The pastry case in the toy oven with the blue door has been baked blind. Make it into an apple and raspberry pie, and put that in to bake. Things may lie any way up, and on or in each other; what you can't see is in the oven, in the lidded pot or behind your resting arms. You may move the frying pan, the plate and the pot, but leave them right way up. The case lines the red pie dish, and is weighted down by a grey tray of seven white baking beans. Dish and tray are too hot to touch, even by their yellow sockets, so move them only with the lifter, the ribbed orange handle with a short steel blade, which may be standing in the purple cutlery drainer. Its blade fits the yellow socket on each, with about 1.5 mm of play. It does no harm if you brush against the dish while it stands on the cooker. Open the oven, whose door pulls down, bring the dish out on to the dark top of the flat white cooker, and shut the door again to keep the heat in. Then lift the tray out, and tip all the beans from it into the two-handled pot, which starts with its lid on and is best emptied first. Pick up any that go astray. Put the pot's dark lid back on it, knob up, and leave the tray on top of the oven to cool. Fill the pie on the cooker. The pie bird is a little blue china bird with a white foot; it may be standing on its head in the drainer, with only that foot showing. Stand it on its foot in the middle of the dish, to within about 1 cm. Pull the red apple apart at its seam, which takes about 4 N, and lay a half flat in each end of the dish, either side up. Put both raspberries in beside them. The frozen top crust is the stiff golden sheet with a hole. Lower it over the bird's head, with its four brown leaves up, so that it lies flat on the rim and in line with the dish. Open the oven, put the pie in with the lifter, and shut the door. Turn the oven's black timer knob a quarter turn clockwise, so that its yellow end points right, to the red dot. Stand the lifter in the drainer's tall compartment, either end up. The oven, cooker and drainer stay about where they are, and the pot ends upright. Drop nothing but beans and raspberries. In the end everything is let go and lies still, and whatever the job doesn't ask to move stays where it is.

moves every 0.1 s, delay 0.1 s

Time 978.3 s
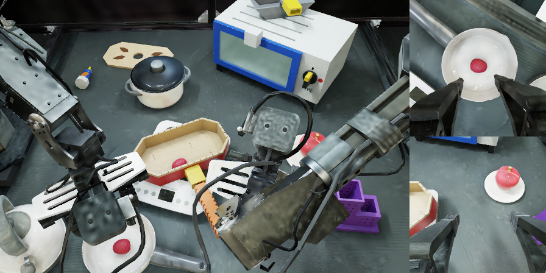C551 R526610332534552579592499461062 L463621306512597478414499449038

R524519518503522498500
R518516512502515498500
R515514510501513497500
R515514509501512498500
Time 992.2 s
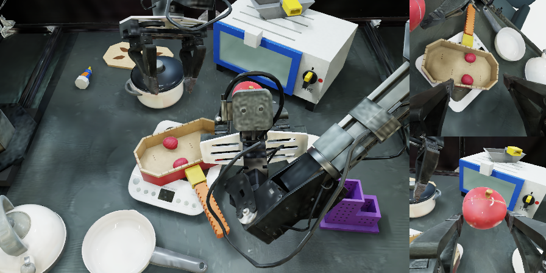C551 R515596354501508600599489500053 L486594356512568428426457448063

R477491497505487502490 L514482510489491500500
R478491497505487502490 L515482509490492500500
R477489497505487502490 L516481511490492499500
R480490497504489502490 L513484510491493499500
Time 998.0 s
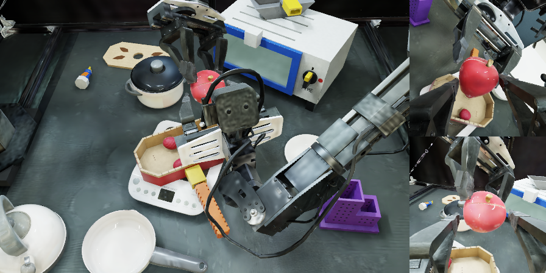C551 R499588352472495596596493527062 L499587352525550417438443446050

R500502489506499503500
R500502490510499504500
R500502491511499504500
R500502490511499504500
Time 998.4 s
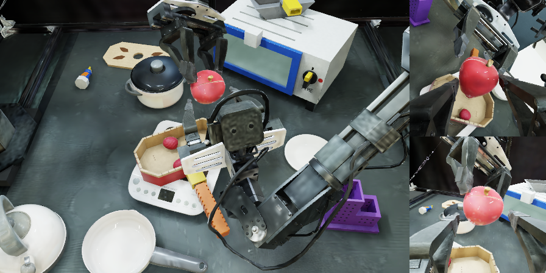C551 R500589350473486595596493527062 L499587352525550417438443446050

R500501490512500504500
R499501492508500503500
R499501496504499502500
R498500497
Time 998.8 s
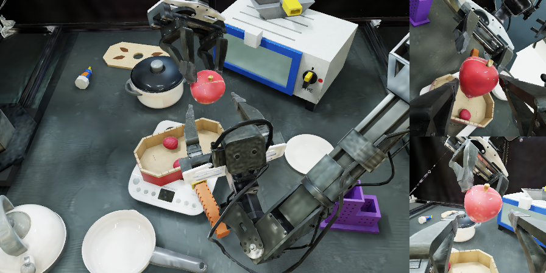C551 R500589348474475593597494525062 L499587352525550417438443446050

R499501498
R499501497
R499502497
R499500498
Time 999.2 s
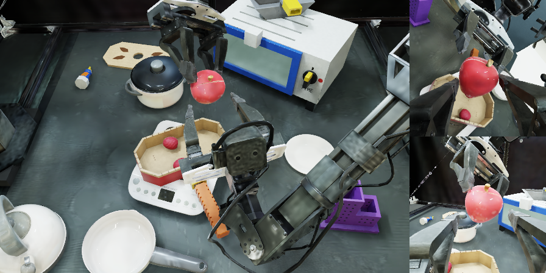C551 R500589347473474593596494526062 L499587352525550417438443446050

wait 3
R499501505499501500500
R499501510
R498500514
R498498517
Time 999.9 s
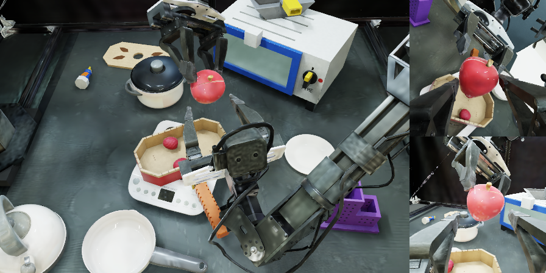C551 R500589347472474593596495527062 L499587352525550417438443446050

R499497515
R500495511
R501495507
R501495506
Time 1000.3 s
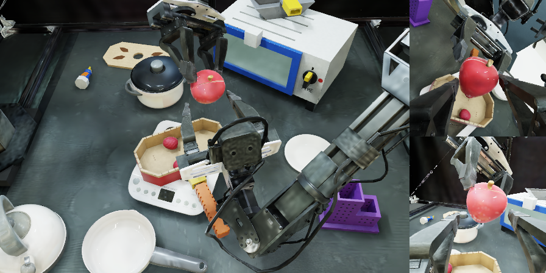C551 R499590350472474593596494527062 L499587352525550417438443446050

R501495505
R501495503
R500498502500501500478
R500499501500501500478
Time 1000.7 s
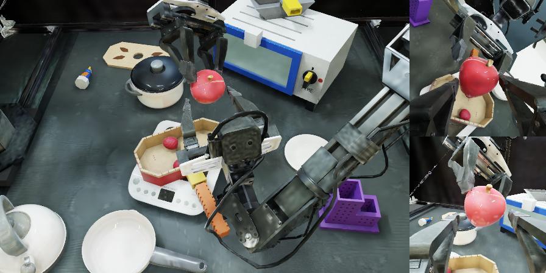C551 R499589351473474593596494526058 L499587352525550417438443446050

R500499500500501500486
R500500500500500499490
R500500500500500500490
R500500500500500500491
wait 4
R501502497 L499498504
R502504494 L498497507
R502505492 L497495508
R502505492 L497496507
